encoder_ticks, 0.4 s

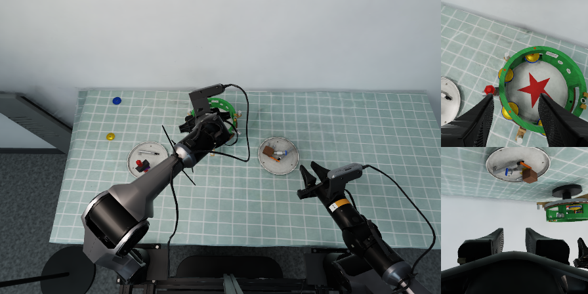R joints 19 53 -11 2 -14 -1, 262 -202 170, 86 32 -41, -34 94 1, 29. L joints -41 102 -85 35 60 -73, 403 115 199, 57 21 -79, 34 -94 0, 48. Camera 36 50 851, 39 1 -92, 2 -100 0
2264,2649,1927,2073,1883,2035,29,1587,3213,1077,2447,2727,1221,48

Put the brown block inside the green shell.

2154,2678,1913,2068,1862,2030,30,1526,3241,1043,2408,2685,1313,49
